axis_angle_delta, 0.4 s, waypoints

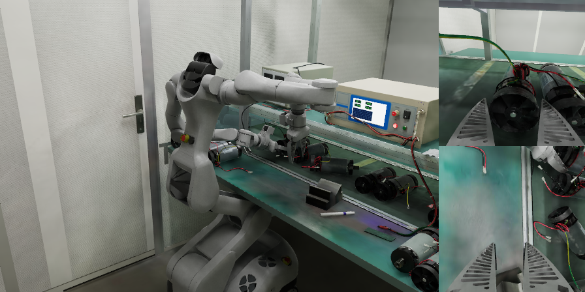R 200 -215 156, 22 13 -97, 97 -7 22, 57. L 465 85 52, 92 0 -39, 2 -100 3, 105. Base. Camera -1138 -1255 815, 60 72 -34, 77 -64 0

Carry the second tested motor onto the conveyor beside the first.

right position: 0.0 0.0 0.0; rotation: 0.39 0.84 -0.38 0.1; gripper: 5.8
left position: 0.6 0.2 -0.3; rotation: 0.94 -0.13 -0.31 0.8; gripper: 6.3
base: 0.2 0.0 0.0
